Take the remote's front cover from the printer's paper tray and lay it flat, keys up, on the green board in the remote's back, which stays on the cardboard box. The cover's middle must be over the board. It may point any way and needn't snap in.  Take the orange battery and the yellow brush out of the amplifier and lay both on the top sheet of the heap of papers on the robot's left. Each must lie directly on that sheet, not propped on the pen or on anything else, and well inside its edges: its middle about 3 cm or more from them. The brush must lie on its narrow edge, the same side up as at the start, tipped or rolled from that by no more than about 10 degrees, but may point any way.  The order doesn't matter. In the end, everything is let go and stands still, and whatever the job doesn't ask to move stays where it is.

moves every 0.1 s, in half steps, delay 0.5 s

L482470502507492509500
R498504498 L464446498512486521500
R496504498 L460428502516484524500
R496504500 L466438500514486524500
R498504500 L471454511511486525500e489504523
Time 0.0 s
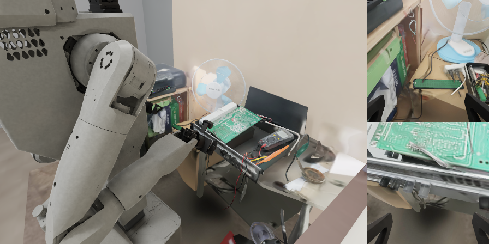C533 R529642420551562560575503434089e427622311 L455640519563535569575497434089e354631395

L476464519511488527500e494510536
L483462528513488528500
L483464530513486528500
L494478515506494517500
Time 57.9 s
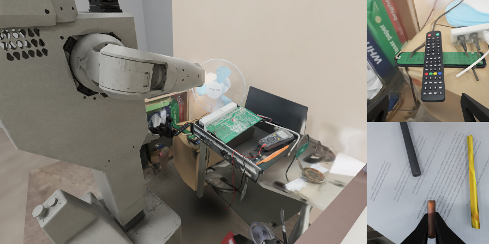C533 R392625508470585542580499560008e508571445 L478687518543541581583518447080e368638414

R496510498
R496508498
R496508498
R496508498
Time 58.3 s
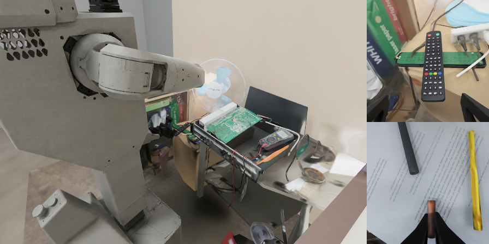C533 R392627508470585542580499560008e508571445 L478687518543541581583518447080e368638414

R496508498
R496510498
R496512496e495520493
R496514496e495524491
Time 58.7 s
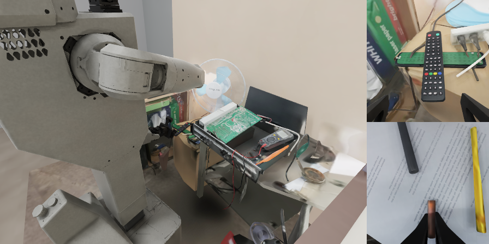C533 R392628508470585543580499559008e508572445 L478687518543541581583518447080e368638414

R499516494
R500500500500500500500
hold
hold
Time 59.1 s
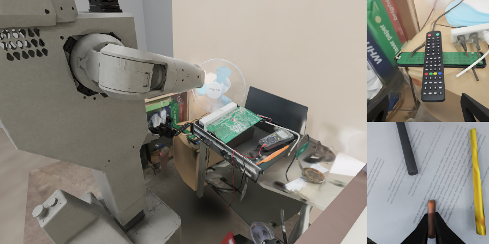C533 R391628508469585543580499560008e508572445 L478687518543541581583518447080e368638414

hold
R500504498500500500517
R500502500500500500517
R500502500500500500512
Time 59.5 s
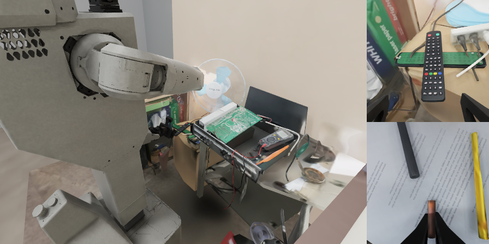C533 R391628509469584544580498559008e507574444 L478687518543541581583518447080e368638414

hold
hold
hold
hold
R500476498
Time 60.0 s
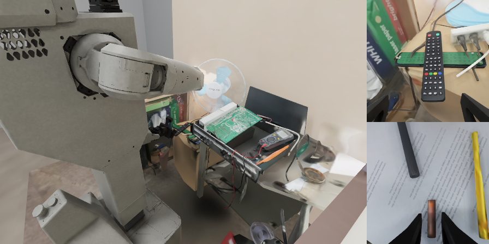C533 R391628509469584544580498559023e507574444 L478687518543541581583518447080e368638414

R500452498
R509440493506500505521
R513438489513500507521
R526448481517502510531
R529452475517502512521
R522470484509500507512
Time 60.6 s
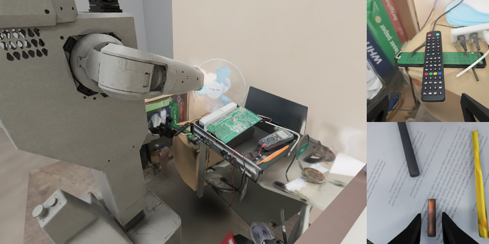C533 R390624507468584543580500560027e509573443 L478687518543541581583518447080e368638414

R512488497
R503496506
R498496502
R498496502
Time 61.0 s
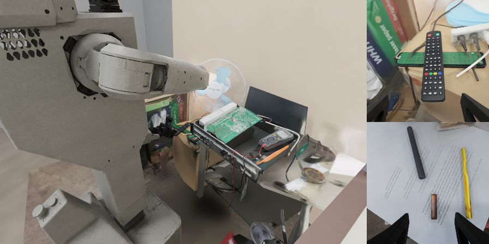C533 R394614503463577551580499560061e514572441 L478687518543541581583518447080e368638414

R498496502
R498496502
hold
hold
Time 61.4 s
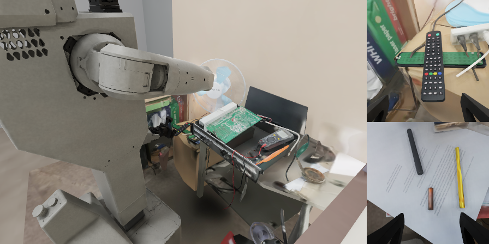C533 R395613503463577552580499559062e517572439 L478687518543541581583518447080e368638414

hold
hold
hold
hold
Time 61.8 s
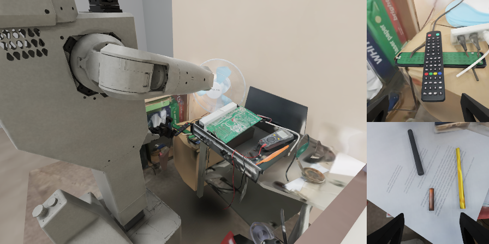C533 R395613503462577552580499560062e517572440 L478687518543541581583518447080e368638414

hold
hold
hold
hold
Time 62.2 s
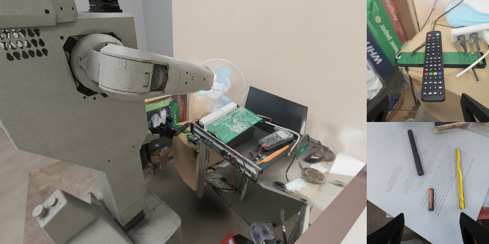C533 R395613503462577552580499560062e517572440 L478687518543541581583518447080e368638414

hold
hold
hold
hold
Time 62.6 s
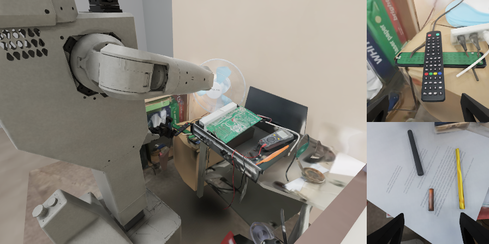C533 R395613503462577552580499560062e517572440 L478687518543541581583518447080e368638414

done
